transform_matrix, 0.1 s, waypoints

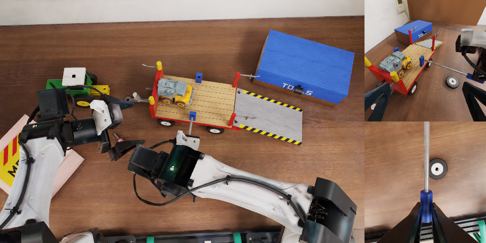R 170 19 133, 19 -5 -98, -20 -98 1, 15. L 286 132 215, 26 -90 -34, -96 -28 0, 98. Camera 23 28 898, 36 -2 -93, -4 -100 0
right matrix: 0.960 -0.200 0.195 0.170 -0.194 -0.980 -0.048 0.019 0.200 0.008 -0.980 0.133; gripper: 0.015
left matrix: 0.093 -0.961 0.261 0.286 -0.324 -0.277 -0.904 0.132 0.941 0.000 -0.337 0.215; gripper: 0.098

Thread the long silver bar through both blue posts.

right matrix: 0.960 -0.195 0.200 0.170 -0.189 -0.981 -0.051 0.019 0.206 0.011 -0.978 0.133; gripper: 0.000
left matrix: 0.097 -0.960 0.262 0.286 -0.328 -0.279 -0.902 0.132 0.940 0.001 -0.342 0.215; gripper: 0.099
